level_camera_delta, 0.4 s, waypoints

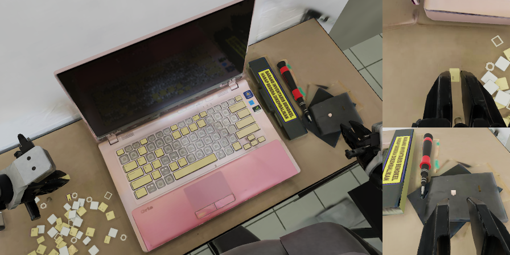R 318 618 257, -27 40 88, 96 1 29, 16. L -245 619 151, 51 79 34, 51 4 -86, 9. Camera 671, 0 92 38, 100 0 0

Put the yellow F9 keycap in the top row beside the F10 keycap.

R500500500500500500500 L635485557516529508495
